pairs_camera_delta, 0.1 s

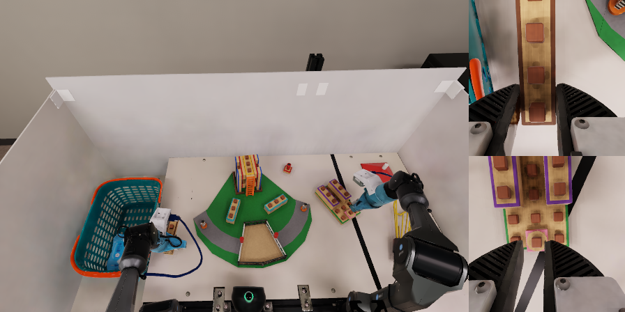R 448 181 886, -10 42 90, 90 -34 26, 20. L -227 301 827, 3 41 91, 99 9 -7, 31. Camera 905, -1 -63 -78

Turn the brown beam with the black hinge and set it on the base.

R: position x=+0 y=+0 z=+0 grip=-1 | L: position x=+14 y=-8 z=-15 rotation rx=+1.1 ry=+8.3 rz=+9.4 grip=-31
